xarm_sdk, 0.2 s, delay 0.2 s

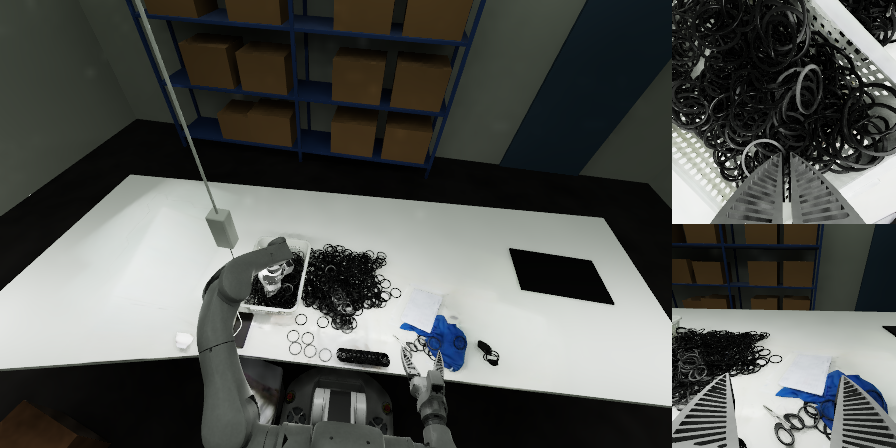R 355 -262 228, 93 -1 -37, -1 -100 1, 119. L 576 365 122, 7 23 -97, -69 -69 -21, 5. Camera -51 35 1280, 68 5 -73, 10 -99 3
right.set_servo_cartesian([354.9, -261.9, 227.6, 179.2, -68.3, 0.1])
right.set_gripper_position(842)
left.set_servo_cartesian([576.2, 365.4, 121.9, -167.5, 6.4, -43.6])
left.set_gripper_position(39)

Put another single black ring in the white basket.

left.set_servo_cartesian([567.7, 338.4, 154.2, -169.7, 5.8, -45.8])
left.set_gripper_position(152)
